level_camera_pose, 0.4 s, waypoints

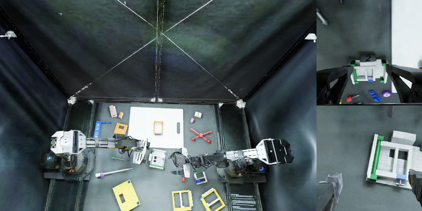R 92 1122 159, -80 60 -4, -4 1 100, 63. L -38 1189 226, 26 96 -4, 21 -1 98, 63. Camera 1254, 2 91 42, 100 -3 0
R523780290420560496496501600063 L491797306526596496521499598063

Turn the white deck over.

L491796307527596495518500598063
